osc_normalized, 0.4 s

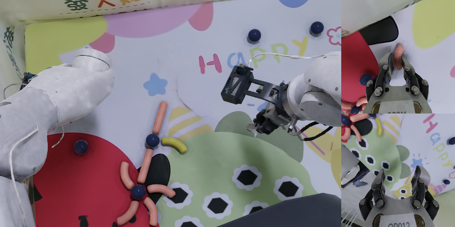R 367 -175 193, 20 28 -94, 81 -58 0, 74. L 512 260 19, 13 40 -91, 95 -32 0, 19. Camera 116 50 1042, 31 -5 -95, -15 -99 0

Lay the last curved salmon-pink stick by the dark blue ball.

[0.000, 0.000, 0.000, 0.000, 0.000, 0.000, -0.19, -0.125, -0.057, 0.308, 0.006, 0.002, -0.031, 0.90]
